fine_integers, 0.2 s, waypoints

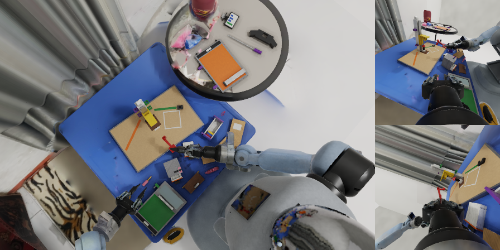R 368 25 113, 79 61 2, 22 -26 -94, 7. L 354 223 77, 8 -78 -62, -97 -21 14, 30. Camera 267 52 1304, 10 -11 -99, -73 -69 0
36822,2492,11275,-15779,4534,-9857,681,35415,22350,7679,18910,-14223,7715,2950

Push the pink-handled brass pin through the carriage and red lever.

38580,2167,10463,-15236,5979,-8813,0,35772,24466,4787,17950,-15775,8104,2980
